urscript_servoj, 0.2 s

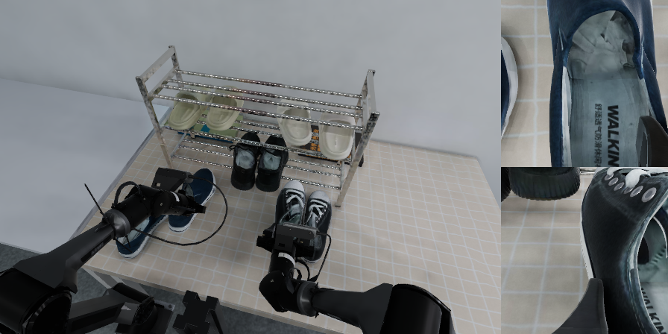R joints 72 104 -49 94 -59 -48, 284 -22 120, 90 2 -44, 4 -100 4, 70. L joints -7 65 -39 -1 34 -6, 279 268 134, 52 -6 -85, -2 -100 6, 10. Camera -96 -20 789, 65 18 -74, 27 -96 0
servoj([1.2518, 1.8085, -0.8569, 1.6395, -1.0232, -0.8454]) # right
rq_move(75) # right
servoj([-0.1273, 1.1301, -0.6723, -0.0161, 0.6006, -0.1017]) # left
rq_move(228) # left

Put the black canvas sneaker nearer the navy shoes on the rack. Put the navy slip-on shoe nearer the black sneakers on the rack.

servoj([1.2534, 1.7833, -0.8682, 1.6458, -1.0615, -0.8771]) # right
rq_move(180) # right
servoj([-0.1239, 1.1044, -0.7017, -0.0330, 0.5876, -0.0803]) # left
rq_move(255) # left
